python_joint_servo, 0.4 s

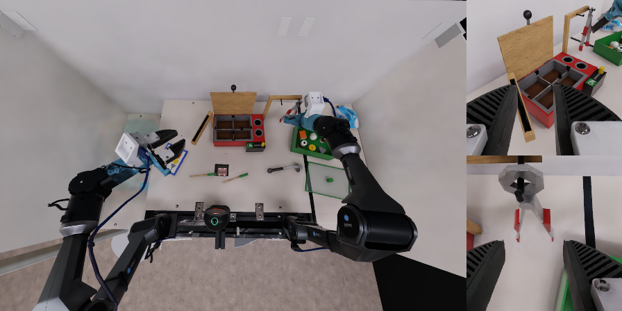R joints -5 96 -71 8 31 -10, 459 -297 141, 62 3 -78, 3 -100 -1, 53. L joints 16 59 -39 -79 58 100, 295 164 262, 68 -67 -30, -71 -70 -2, 32. Camera 115 -16 691, 28 -1 -96, 2 -100 1
right.servo_j([-0.083, 1.670, -1.232, 0.140, 0.545, -0.180])
right.gripper.move(0.053)
left.servo_j([0.275, 1.030, -0.679, -1.374, 1.019, 1.752])
left.gripper.move(0.032)

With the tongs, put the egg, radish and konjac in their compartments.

right.servo_j([-0.068, 1.670, -1.249, 0.116, 0.519, -0.166])
right.gripper.move(0.054)
left.servo_j([0.293, 1.038, -0.681, -1.397, 1.050, 1.759])
